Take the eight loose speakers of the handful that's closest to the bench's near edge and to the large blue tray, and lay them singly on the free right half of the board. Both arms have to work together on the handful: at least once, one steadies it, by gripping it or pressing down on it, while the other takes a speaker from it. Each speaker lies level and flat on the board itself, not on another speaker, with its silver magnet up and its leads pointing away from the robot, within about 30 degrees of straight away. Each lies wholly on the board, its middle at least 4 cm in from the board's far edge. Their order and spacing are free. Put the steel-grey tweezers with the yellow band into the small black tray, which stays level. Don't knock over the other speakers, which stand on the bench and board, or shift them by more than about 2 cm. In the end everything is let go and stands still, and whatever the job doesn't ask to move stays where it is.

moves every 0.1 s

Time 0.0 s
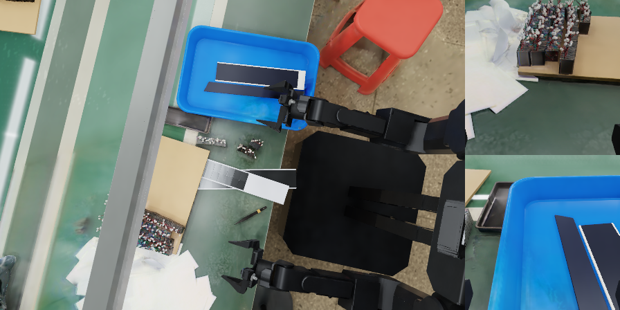C587 R519761301409536521522499597099e639757284 L493759185408535518520501598099e608757149

L498498501500501500500e495499494
R501502500 L493493504500505499500e482494477
R501502500 L488489507499511497500e466485454
L483484502496515495500e449473435
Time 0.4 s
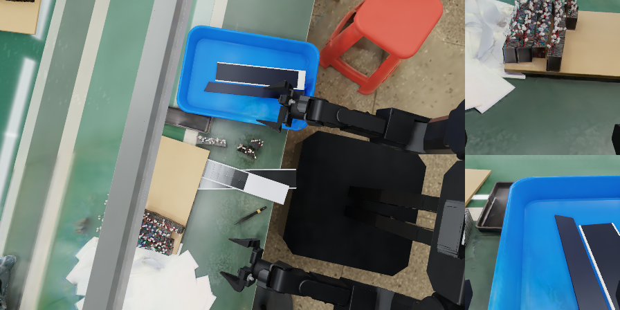C587 R519761301409536521522499597099e639757284 L491758187412540528528495596099e601753139

L485487496493516491500e442461427
L492497488489514487500e445449428
L500506478487511484500e453442434
L504508470487508484500e463441444
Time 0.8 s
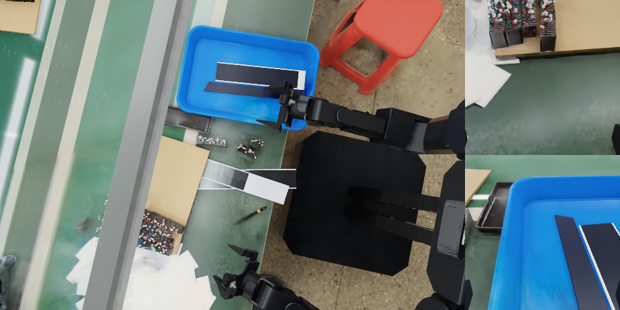C587 R519761301409536521522499597099e639757284 L490758183427558537542496591099e583738116

L505508468488505486500e474448458
L503504476492503492500e484465474
L500500489496501498500e493484489
L500500497
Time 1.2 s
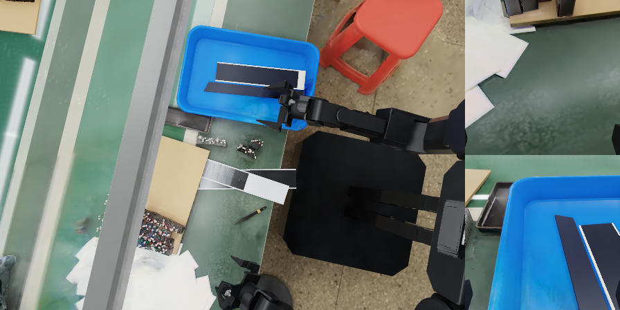C587 R519761301409536521522499597099e639757284 L492761174437571533545499589099e577724104

hold
L498498499
L498498499
L498498499
L498498498
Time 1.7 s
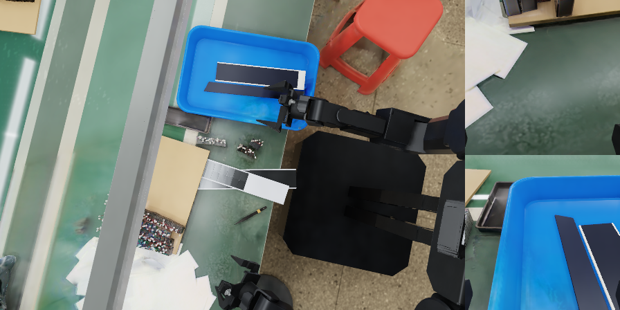C587 R519761301409536521522499597099e639757284 L492761175437571533546499589099e576724104

hold
hold
hold
hold
R498500497e498500501
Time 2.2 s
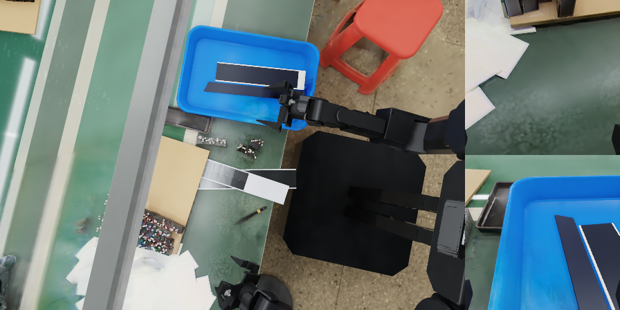C587 R519761301409536521522499597099e639757284 L491760174437571533546499589099e576724104

R491499488498498500500e492501502
R482497472495494499500e483501503
R472495457492491499500e472502505
R466492446492489499500e463501508
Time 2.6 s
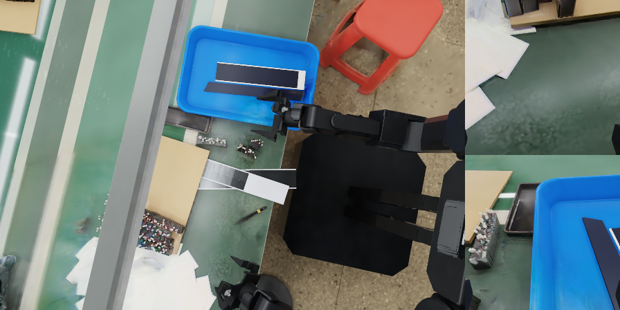C587 R513759290408538512516507598099e632758285 L491760174437571533546499589099e576723104

R465493434492487496500e457499508
R468494424492484494500e452497508
R471493416492482493500e448494508
R478495413495481491500e445490508
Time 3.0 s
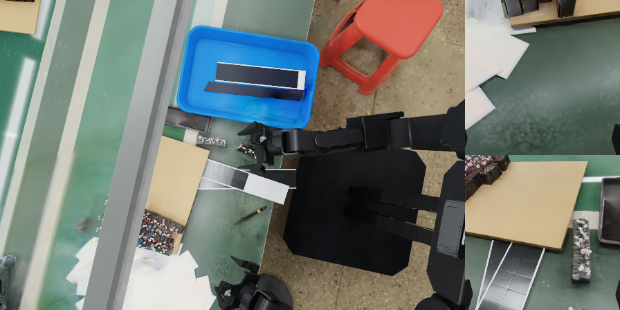C587 R502757264411545491499518598099e617757288 L491760174437571533546500589099e576723104

R487499412498480489500e443487508
R496503415501479488500e443483507
R505509422505479486500e444479506
R513515433508481485500e445476504
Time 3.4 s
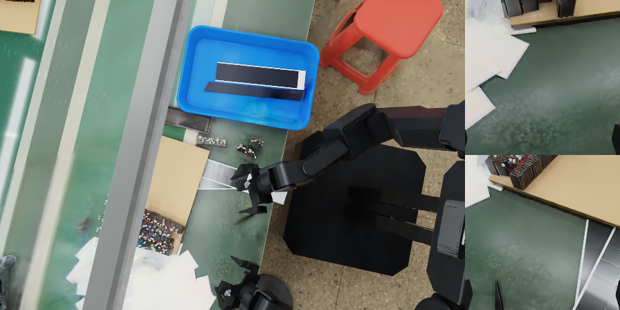C587 R501758227429562466474522594099e592750291 L491760174437571533546500589099e576723104

R518519445511483485500e449474503
R521524458513485485500e453473501
R522527472515487486500e457472501
R521528485517489487500e462472500
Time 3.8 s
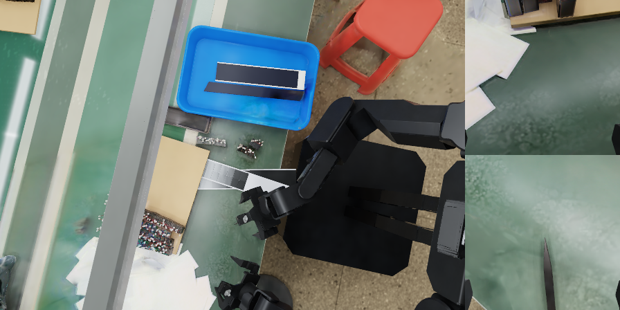C587 R510767212452581466460514590099e575739291 L491760174437571533546500589099e576723104

R519526495517492489500e467474500
R515523503515494491500e473477499
R512519506513496493500e479480499
R507515508510498495500e484485499
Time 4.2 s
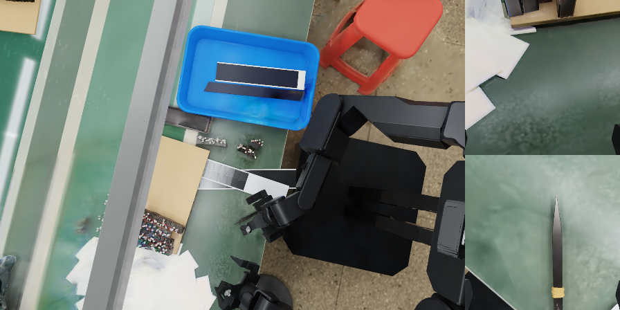C587 R517775212465591478454504589099e565731291 L491760174437571533546500589099e576723104

R503510506507498497500e490490499
R500504505504500499500e496495500
R499502503
R499501501
